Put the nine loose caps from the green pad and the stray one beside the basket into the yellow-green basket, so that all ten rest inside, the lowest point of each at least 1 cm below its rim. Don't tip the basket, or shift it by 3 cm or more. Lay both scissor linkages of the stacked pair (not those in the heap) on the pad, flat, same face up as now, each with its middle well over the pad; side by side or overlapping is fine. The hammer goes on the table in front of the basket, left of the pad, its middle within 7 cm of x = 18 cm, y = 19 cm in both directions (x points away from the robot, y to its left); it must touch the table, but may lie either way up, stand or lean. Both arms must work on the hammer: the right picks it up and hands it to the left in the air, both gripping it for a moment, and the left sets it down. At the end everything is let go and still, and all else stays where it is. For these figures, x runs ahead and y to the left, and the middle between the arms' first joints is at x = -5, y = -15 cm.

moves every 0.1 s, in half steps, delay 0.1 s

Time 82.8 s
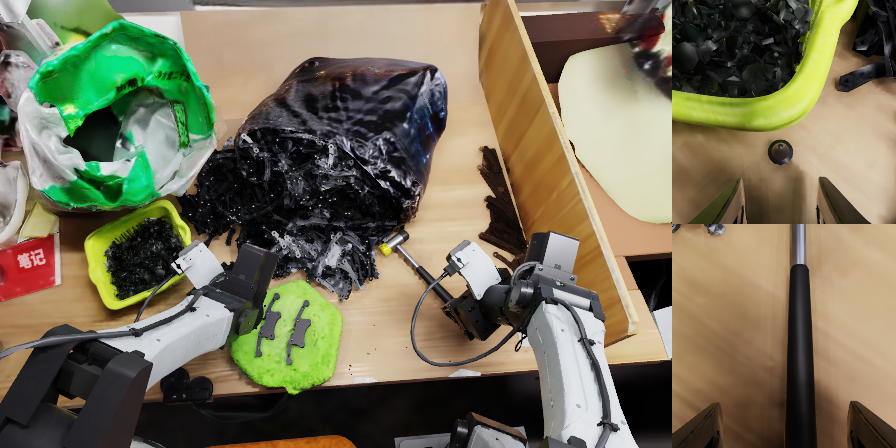C561 R550678316466586538577502564060 L440685330444567548567503574035

L474528517
L476534511492502503500
L485530508492504501500
L491528509492506499500
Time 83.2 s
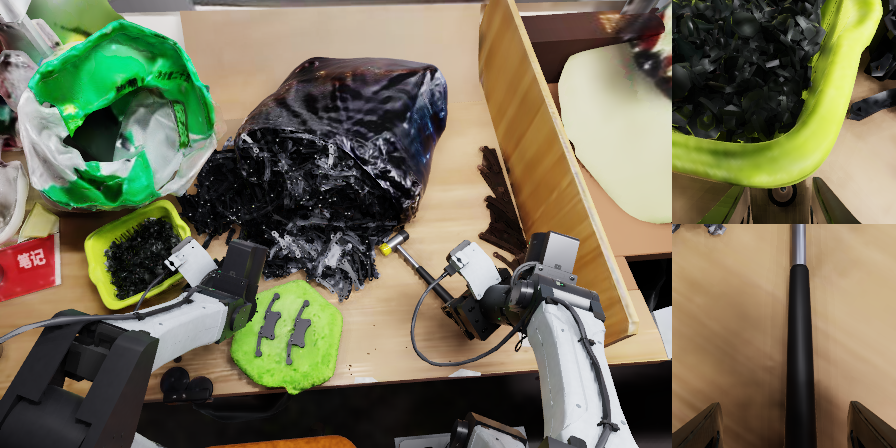C561 R550678316466586538577502564060 L436687334442565548565502576031

L500520504494506497500
L504516500494506497500
L508512499494504497500
L508512499496504498500
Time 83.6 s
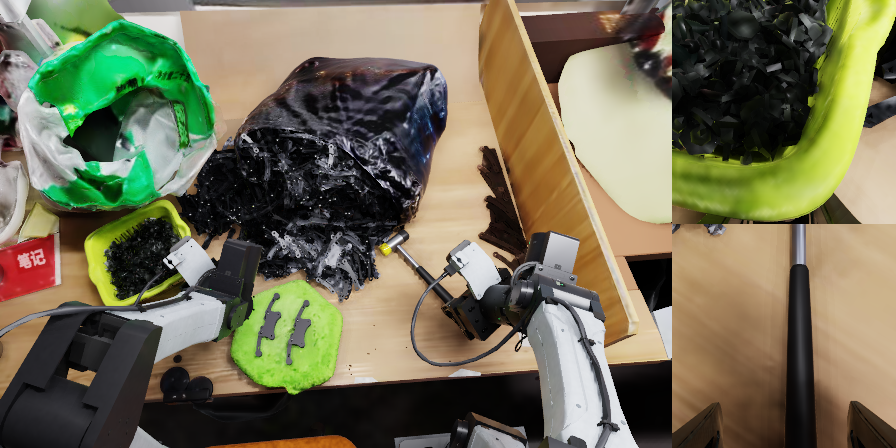C561 R550678316466586538577502564060 L434689334442565548566503575031

L508512501
L508510501
L506508499
L506506501
